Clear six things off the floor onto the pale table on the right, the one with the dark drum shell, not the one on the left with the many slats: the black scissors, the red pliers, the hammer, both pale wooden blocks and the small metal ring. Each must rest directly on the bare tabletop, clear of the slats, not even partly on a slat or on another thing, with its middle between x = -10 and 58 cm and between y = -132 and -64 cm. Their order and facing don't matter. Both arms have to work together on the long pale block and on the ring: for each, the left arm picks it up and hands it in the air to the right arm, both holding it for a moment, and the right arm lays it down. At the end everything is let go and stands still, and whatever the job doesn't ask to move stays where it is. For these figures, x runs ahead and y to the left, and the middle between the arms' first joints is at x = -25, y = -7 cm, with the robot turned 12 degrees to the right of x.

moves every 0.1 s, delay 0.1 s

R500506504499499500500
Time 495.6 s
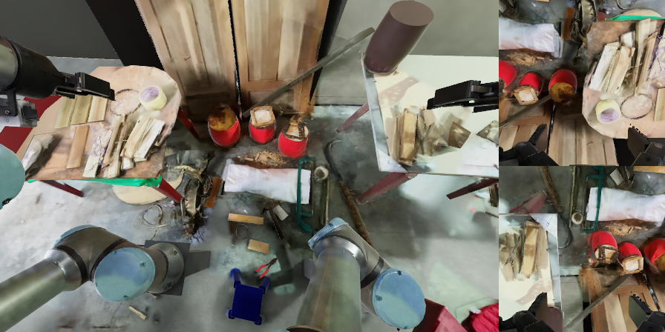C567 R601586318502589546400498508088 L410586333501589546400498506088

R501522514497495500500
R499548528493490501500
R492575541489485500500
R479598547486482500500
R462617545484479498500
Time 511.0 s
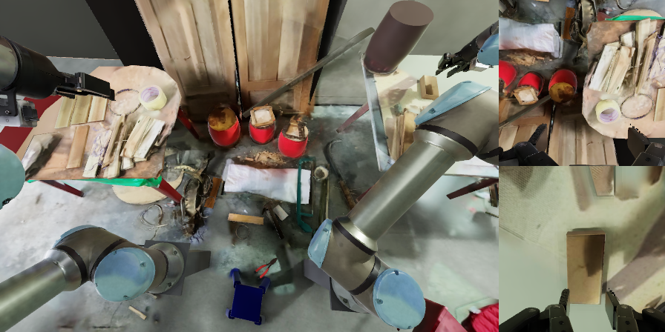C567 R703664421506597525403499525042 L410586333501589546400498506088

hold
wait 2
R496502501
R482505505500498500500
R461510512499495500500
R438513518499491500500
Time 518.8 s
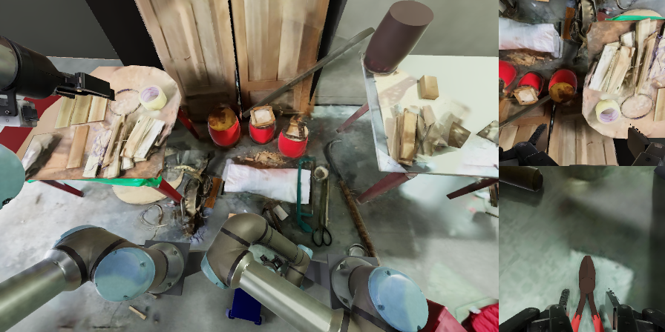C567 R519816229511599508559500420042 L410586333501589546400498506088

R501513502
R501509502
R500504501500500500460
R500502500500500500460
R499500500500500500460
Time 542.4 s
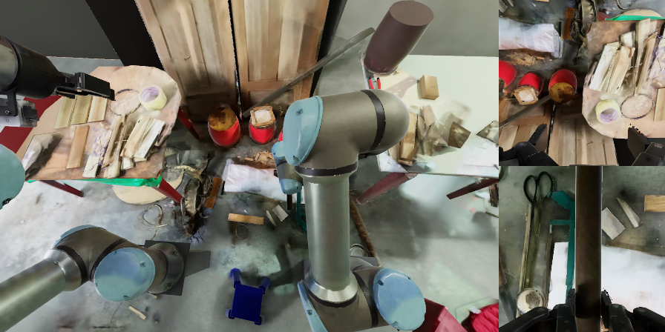C567 R545743336522597497403522508029 L410586333501589546400498506088

R523452540501512500490
R523452541501512500490
R523452541501513500490
R523452541500513500490
R523453541500513500490
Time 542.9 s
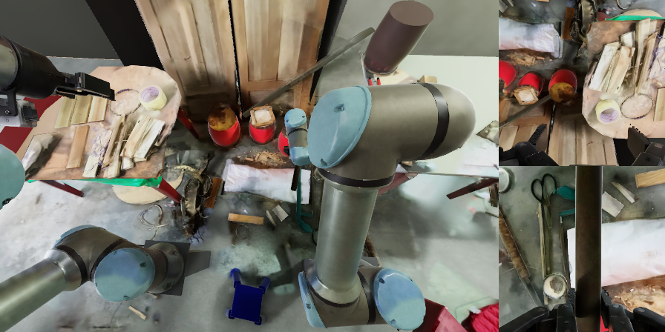C567 R556722353521597493406522527029 L410586333501589546400498506088

R523453541501512500490
R523453541501512500490
R523453541501512500490
R523453541500512500490
R523452541501512500490
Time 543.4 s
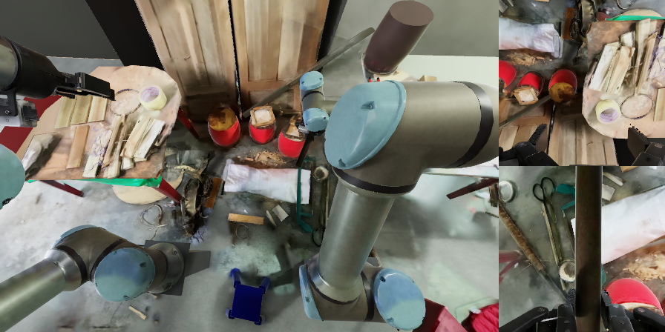C567 R566703370520597489413523543029 L410586333501589546400498506088

R523451540501513500490
R522453537501512500490
R520456534500511500490
R516465527500509501490
R512471522500508500490
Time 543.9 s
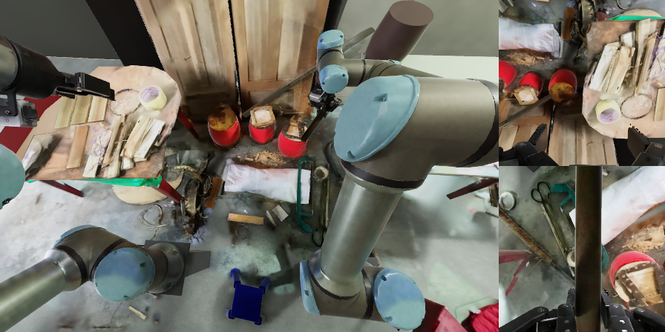C567 R577681388517597486423523560029 L410586333501589546400498506088

R506484512500504500490
R502493506
hold
hold
hold
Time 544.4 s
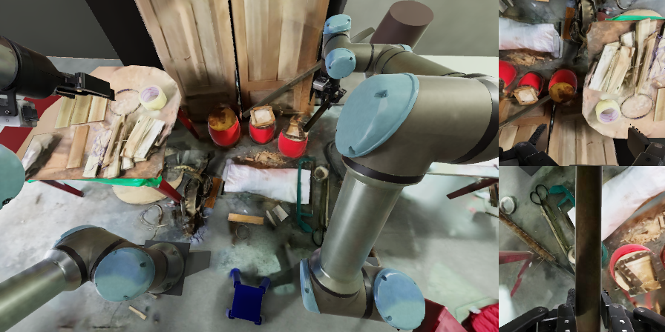C567 R579676392517597485426523564029 L410586333501589546400498506088

R511499506
R540498520501501500490
R582497535501502501490
R621497543500503500490
R647498538500503500490
R599499521
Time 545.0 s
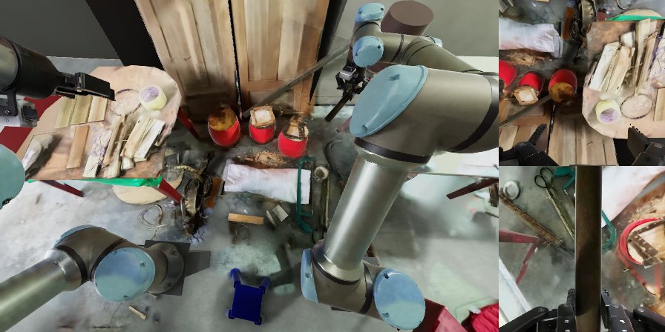C567 R611674405516598485428522566029 L410586333501589546400498506088

R602500511500502500490
R605501503499502500490
R628500500
R582501494500502500490
R537501496
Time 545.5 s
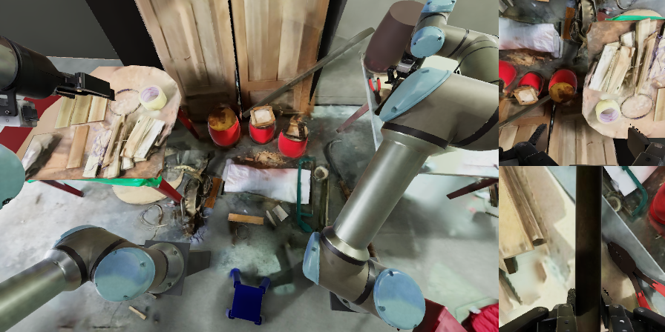C567 R662675408516598484430522568029 L410586333501589546400498506088

R509501498
hold
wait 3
R499506500
R499511500
R499516500
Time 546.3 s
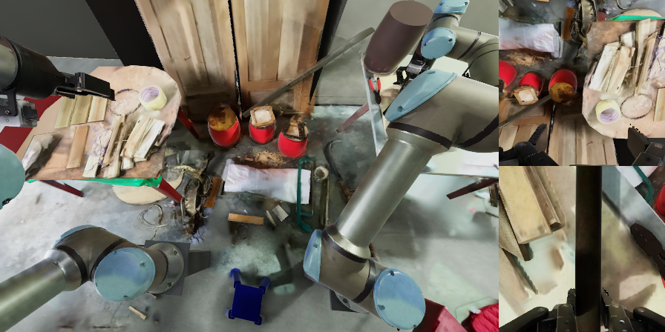C567 R668675408515598485431522569029 L410586333501589546400498506088

R500517500
R500512500
R500507500
R499505500
R499504500499500500517
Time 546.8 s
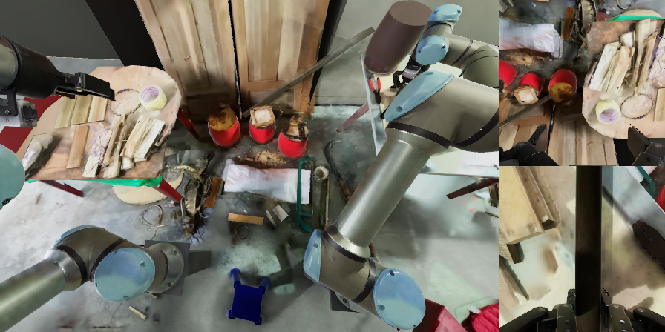C567 R668681408515598485431522569029 L410586333501589546400498506088

R500502500499500500517
R500500500500500500517
R499500500500500500512
R499494500
R500484501
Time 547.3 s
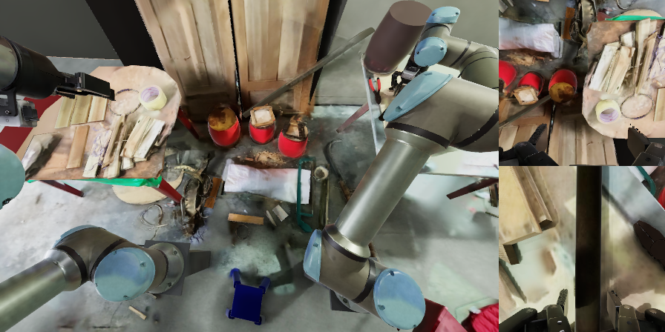C567 R668682407515598484431522569046 L410586333501589546400498506088

R499470501505500505500
R499458501510500510500
R499452501513500513488
R499455501512500512488
R499471500507500507488
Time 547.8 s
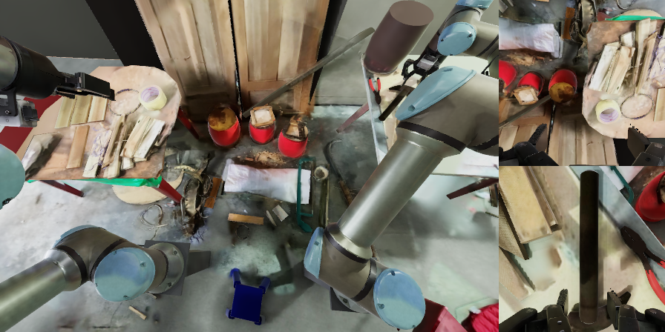C567 R667667408504600495429506570040 L410586333501589546400498506088

R499487499503500503500
hold
hold
hold
hold
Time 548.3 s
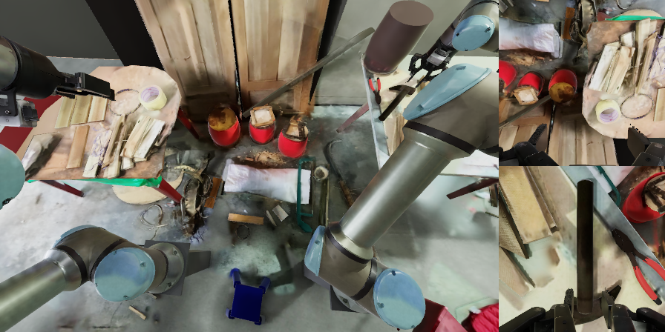C567 R667662408499600500429500570034 L410586333501589546400498506088

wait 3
R499500500
R495502498
R488503494
R481505490500499501500
R475506487
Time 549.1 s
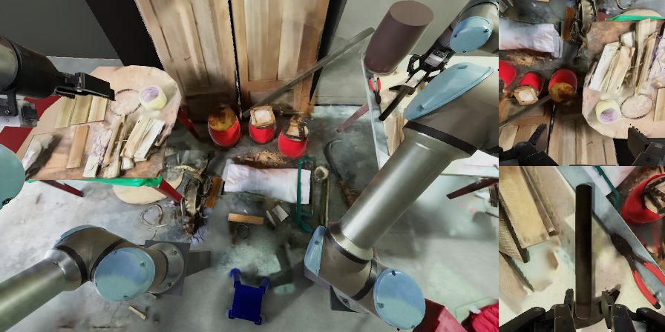C567 R664663407499600500429500570034 L410586333501589546400498506088

R470508483499499502500
R464510478
R459511473498499502500
R454513467
R450514462498499502500
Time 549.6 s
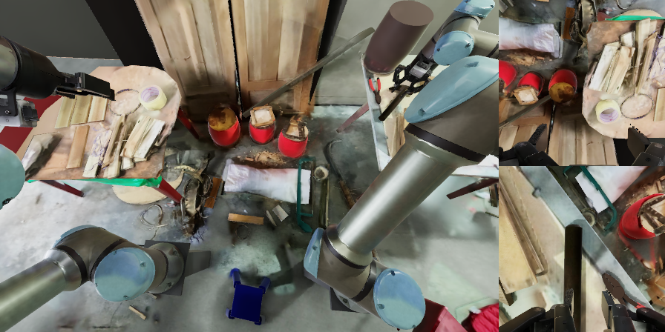C567 R649667397497600498428499569034 L410586333501589546400498506088

R446516456498499502500
R443517451498498502500
R440519444498498502500
R438520438498499502500
R438521433498499502500
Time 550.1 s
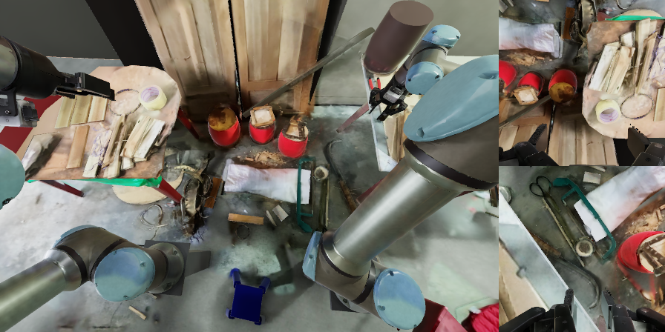C567 R623675375494600495426499568034 L410586333501589546400498506088

R438522429498499502500
R439523425498499502500
R440523422498499502500
R442522420498499502500
R444522420498499502500
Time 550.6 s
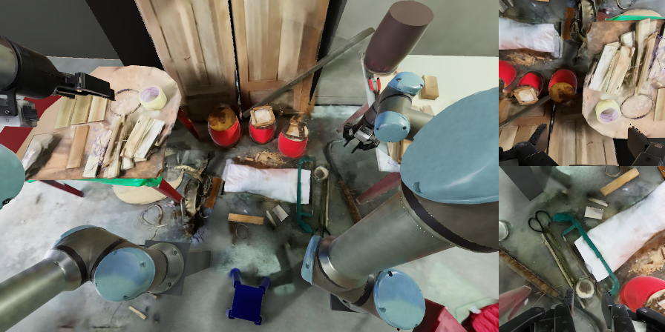C567 R598684345491599492426499567034 L410586333501589546400498506088

R448521420497499502500
R452521422498499501500
R456519424498499501500
R460518429498499501500
R465516434
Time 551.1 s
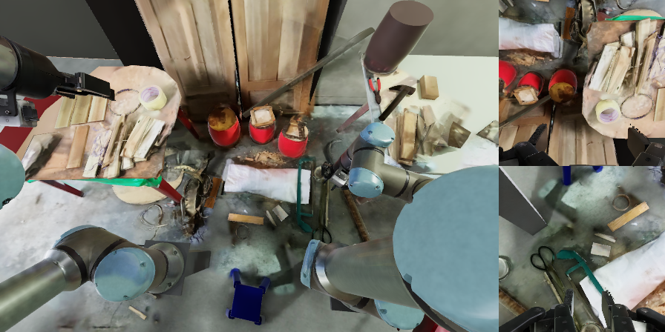C567 R574694308489599488425499566034 L410586333501589546400498506088

R470515442498499501500
R475512450
R481510460
R486507470500500501500
R492505482
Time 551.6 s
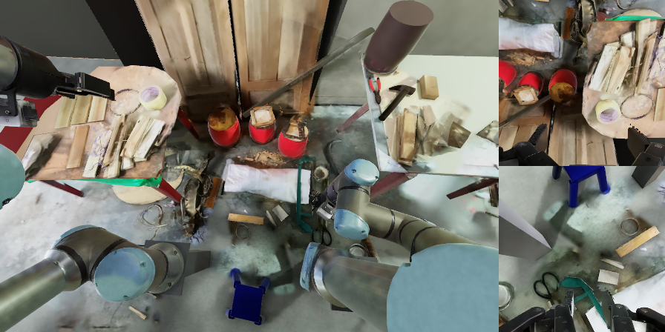C567 R560700281487598485424500565034 L410586333501589546400498506088

R497502493
hold
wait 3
R501500501499499500500
R505502505
R510504510497497499500
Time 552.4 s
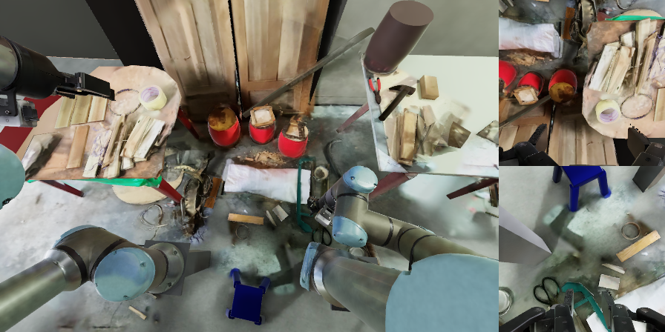C567 R559701278486598485424499564034 L410586333501589546400498506088

R516508516496497499500
R522513522495495499500
R527519524494495500500
R532525527493493500500
R535533527492493501500
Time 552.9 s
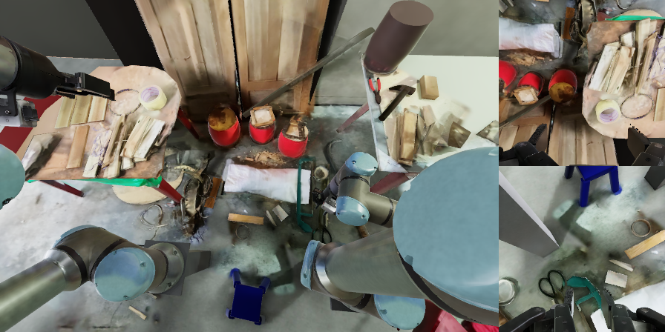C567 R568707287489597477419504559034 L410586333501589546400498506088

R537541527492492501500
R539550524491491502500
R540559521490490502500
R540568515490490503500
R537575508490491503500
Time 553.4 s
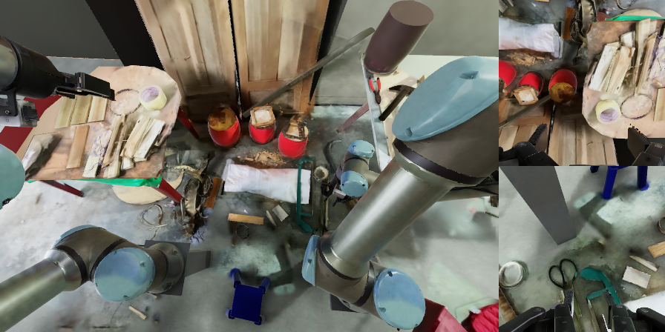C567 R583725297490593464413509548034 L410586333501589546400498506088

R534580499490490504500
R530585492489490505500
R525587484490490506500
R519586477490491506500
R513583470491492506500
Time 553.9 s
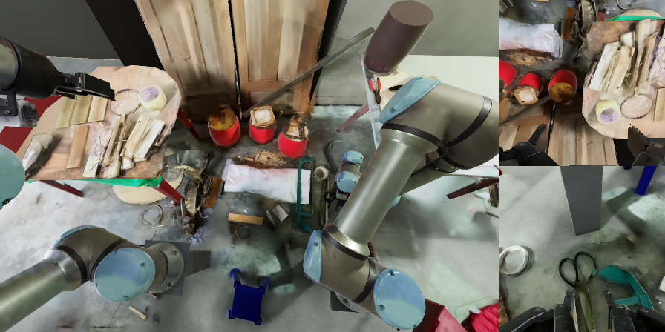C567 R599766296491584447405509531034 L410586333501589546400498506088

R508579467491492506500
R503572464492493506500
R499564464493494506500
R496554466494495505500
R495544471496496504500
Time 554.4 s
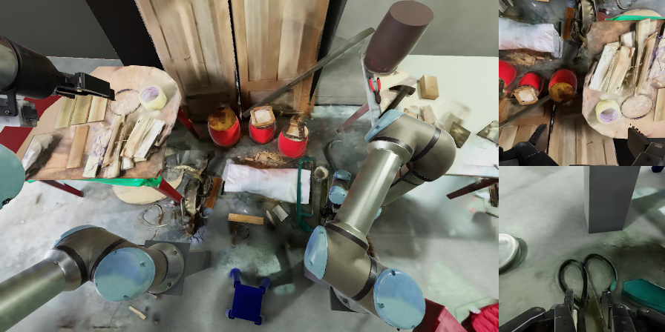C567 R602799281490576436402503519034 L410586333501589546400498506088

R495531478497496503500
R497519486498498502500
R498508494
R499502497
hold
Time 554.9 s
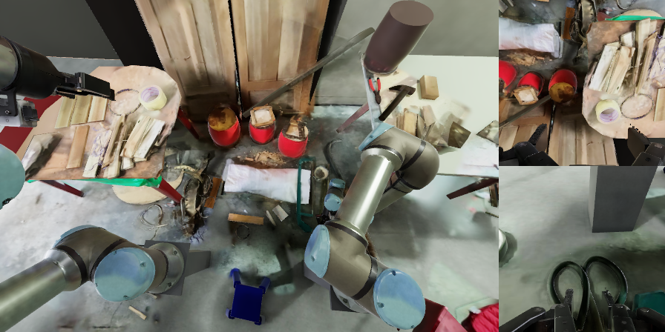C567 R600810273490573432401500515034 L410586333501589546400498506088

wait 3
R499504497502496500500
R498507494504492500500
R497509492505489500500
R497509491505490500500
R498511491503494500500
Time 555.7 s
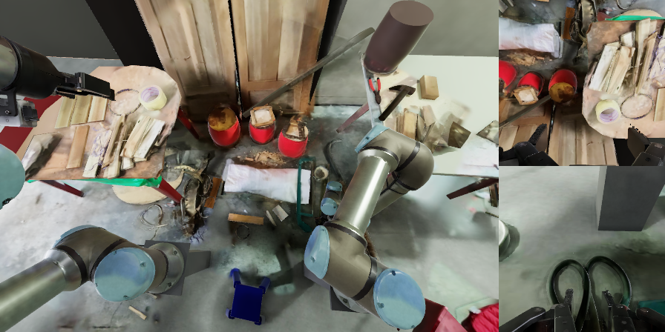C567 R600812271496576435400500506034 L410586333501589546400498506088

R499512490502497500500
R500513490
R500513490
R500511492
R500508494
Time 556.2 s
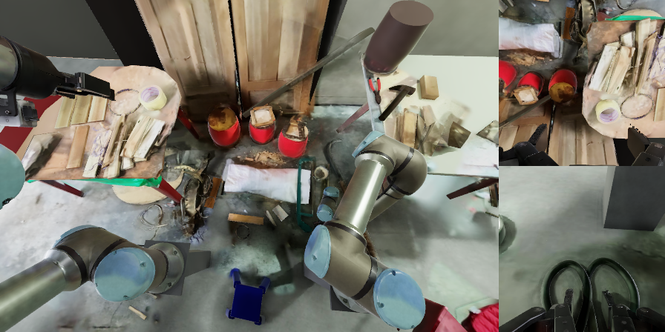C567 R599817267499578437400500501034 L410586333501589546400498506088

R500506496
R500503498500500500466
R500501500500500500466
R501500500500500500466
R501500500500500500483
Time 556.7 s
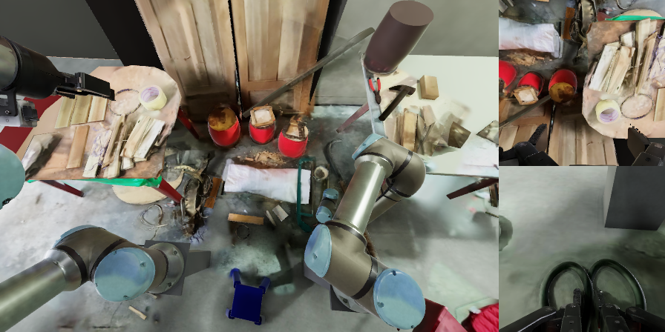C567 R599820265499578437400500501017 L410586333501589546400498506088

R501500501500500500483
R500500501500500500483
R500493501
R500485501
R500468501
R501457502
R501443505500497500490
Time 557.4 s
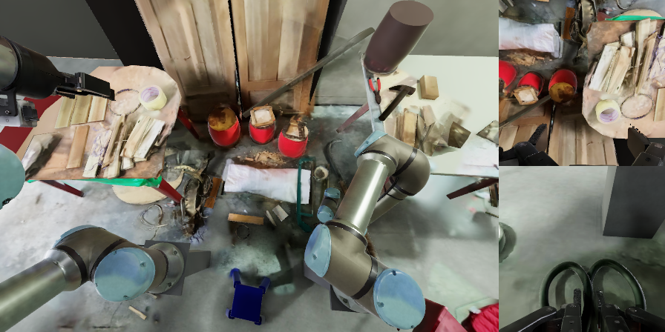C567 R599812265499577437400499502017 L410586333501589546400498506088

R501438508500493500490
R500433511500487500490
R500434513500483500490
R500434517500480500490
R501435519500479500490
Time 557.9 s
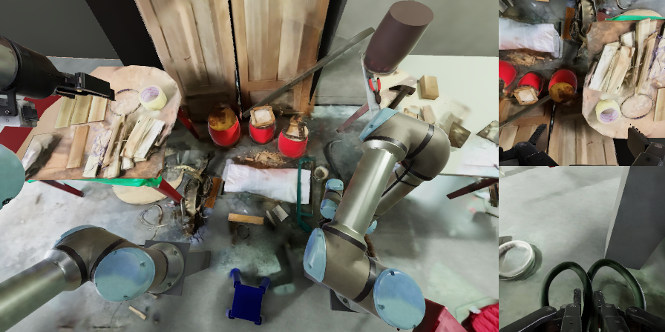C567 R599784268509577437401499485017 L410586333501589546400498506088

R501436521501478500490
R500436523501478500490
R500437526500478499490
R500437528500479499490
R500439529500479500490
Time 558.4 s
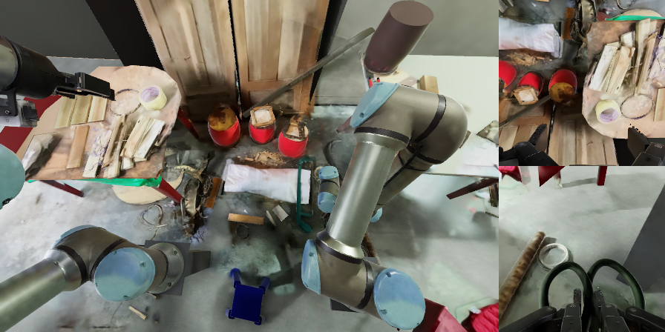C567 R599758277528578443410499456017 L410586333501589546400498506088

R500439530500479500490
R500440532500478500490
R500440533500478500490
R500441535501478500490
R500441536501479500490
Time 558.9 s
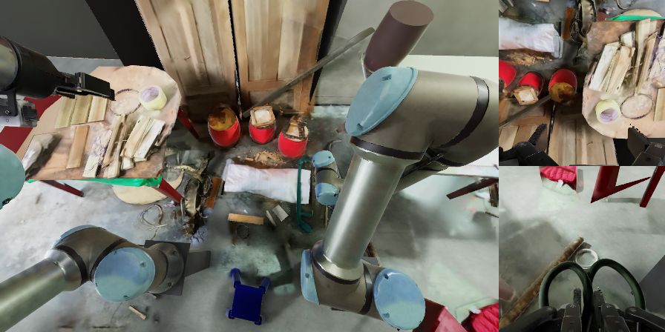C567 R599727292547577457433499426017 L410586333501589546400498506088

R500442536500479500490
R500442537500479500490
R501443538500478500490
R502442539501478500490
R502443539500478500490
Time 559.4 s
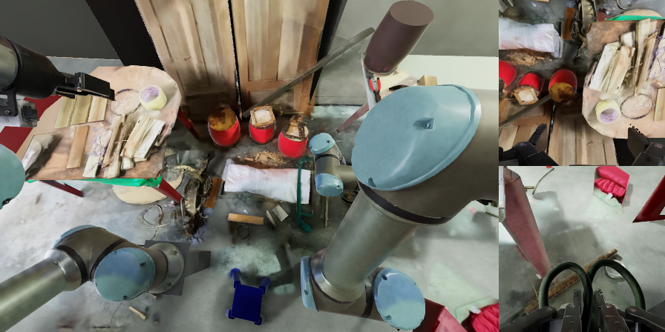C567 R599701309558578475461499408017 L410586333501589546400498506088

R502443540500479500490
R503443540500479500490
R504443540501479500490
R504443540501478500490
R505443540501478500490
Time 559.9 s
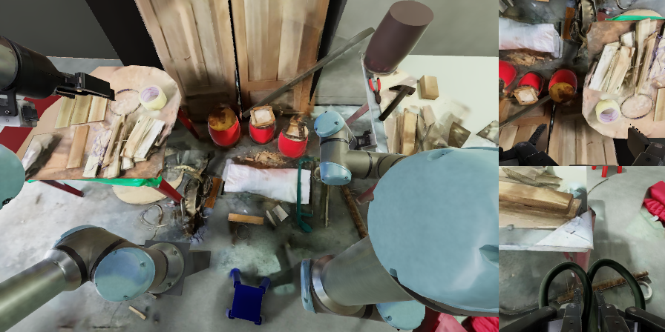C567 R601676326563578496495499400017 L410586333501589546400498506088

R506446537500480500490
R507449534500481500490
R506458528500485500490
R505465523501487500490
R503481513501493500490
